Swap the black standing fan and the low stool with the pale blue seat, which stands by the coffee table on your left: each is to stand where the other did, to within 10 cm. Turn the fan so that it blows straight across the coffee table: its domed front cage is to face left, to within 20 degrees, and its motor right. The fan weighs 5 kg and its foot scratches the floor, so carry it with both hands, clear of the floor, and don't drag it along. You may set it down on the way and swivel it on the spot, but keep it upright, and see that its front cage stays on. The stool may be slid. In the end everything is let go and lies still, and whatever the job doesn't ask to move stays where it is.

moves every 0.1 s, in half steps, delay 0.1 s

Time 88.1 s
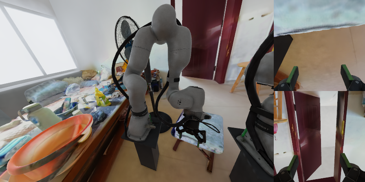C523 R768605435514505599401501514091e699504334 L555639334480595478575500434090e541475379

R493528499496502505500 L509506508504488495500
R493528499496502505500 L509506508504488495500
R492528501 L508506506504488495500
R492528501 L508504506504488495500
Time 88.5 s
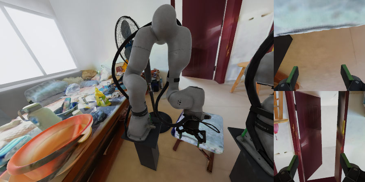C523 R768605435514505599401501514091e699504334 L556639334480595478575500434090e541475379

R492526501 L508504506504488495500
R492526501 L506504508505490497500
R493522502 L506504508505490497500
R493518502 L506504508505490497500
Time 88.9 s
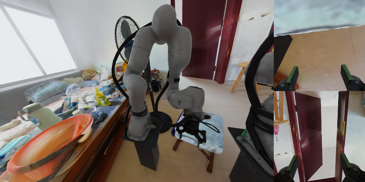C523 R768606435514506599401500514091e699504334 L556639334480595478575500434090e541475379

R495516503 L506504508505490497500
R495514503 L506504508503488497500
R495514503 L506502505503490497500
R496514502 L506502505503492497500
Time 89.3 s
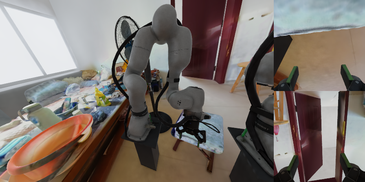C523 R768606435514506599401500514091e700505334 L556640334481596478576500435090e542475378

R496514502 L505502504503492497500
R496514502 L505502504503492497500
R496514502 L505502504503494497500
R494514500 L503502505503494497500
R496512502 L503502505503494497500
R497508500 L503502505503494497500
